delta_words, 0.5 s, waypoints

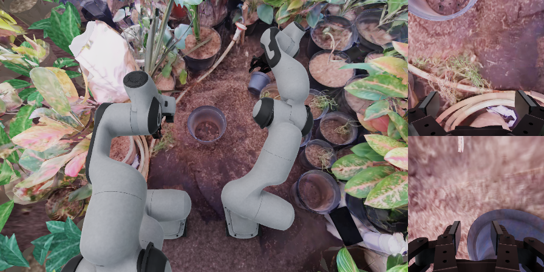R 278 1046 732, -44 89 -10, 88 40 -25, 35. L -194 826 316, 0 100 -4, 1 -4 -100, 85. Camera 1124, -1 95 31, 100 1 0

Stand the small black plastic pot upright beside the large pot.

R up 2 tipaway 0 open 1
